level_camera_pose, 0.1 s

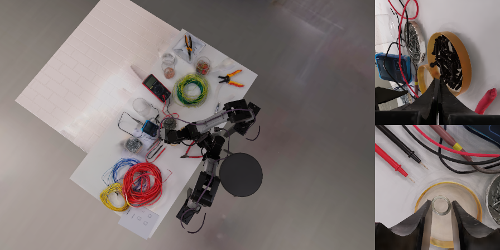R -105 1289 154, -70 71 -2, -2 2 100, 20. L 38 1302 178, -47 48 74, 43 86 -28, 0. Camera 1351, 0 98 18, 100 0 0
R474822289430571498498502600020 L510825295453548574543586472000

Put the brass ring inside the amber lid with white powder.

R474829289434575499498500600000 L510827295453549574543585471000
